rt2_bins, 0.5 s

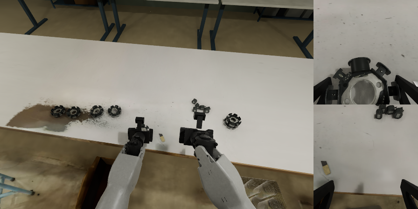R 479 -104 193, 64 -6 -77, -11 -99 -1, 89. L 568 146 53, 77 -7 -63, -9 -100 1, 84. Base. Head 0 53. Camera 158 58 836, 60 1 -80, 1 -100 -1

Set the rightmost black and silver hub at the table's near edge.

0 128 128 128 128 128 128 2 122 125 122 128 127 128 66 128 128 128 128 128
